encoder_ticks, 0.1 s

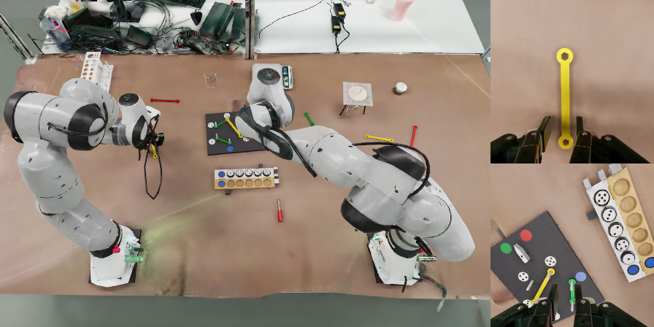R joints 107 40 -65 -105 46 126 139, 405 15 193, 11 13 -99, -91 41 -4, 23. L joints -34 13 18 -151 -10 163 -22, 414 437 22, 0 0 -100, 28 -96 0, 32. Camera -300 28 1286, 45 0 -89, 0 -100 0
3269,2502,1307,858,2576,3485,3635,23,1656,2197,2258,327,1933,3900,1797,32

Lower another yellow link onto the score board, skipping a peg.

3269,2502,1307,858,2576,3485,3635,23,1656,2217,2255,340,1929,3906,1797,33
